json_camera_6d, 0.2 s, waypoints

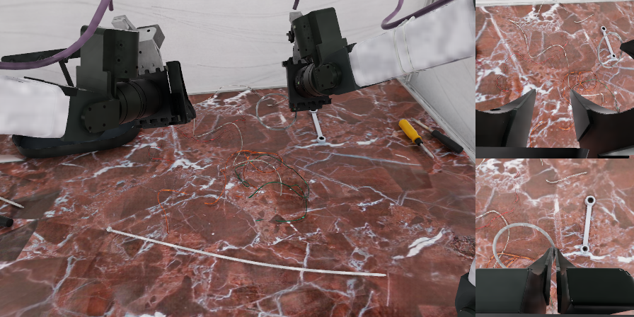R 124 -116 737, -11 -12 99, 99 -13 9, 4. L -111 -88 643, 32 -27 91, 94 -4 -34, 48. Camera 522, -4 -75 -66
{"right": {"position": [0.124, -0.116, 0.737], "rotation": [-0.113, -0.985, -0.133, 0.988, -0.125, 0.090], "gripper": 0.004}, "left": {"position": [-0.111, -0.088, 0.643], "rotation": [-0.131, -0.962, -0.241, 0.938, -0.042, -0.344], "gripper": 0.048}}

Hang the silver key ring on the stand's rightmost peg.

{"right": {"position": [0.092, -0.143, 0.715], "rotation": [-0.038, -0.929, -0.367, 0.991, -0.084, 0.109], "gripper": 0.000}, "left": {"position": [-0.087, -0.098, 0.646], "rotation": [-0.130, -0.977, -0.167, 0.941, -0.069, -0.331], "gripper": 0.041}}
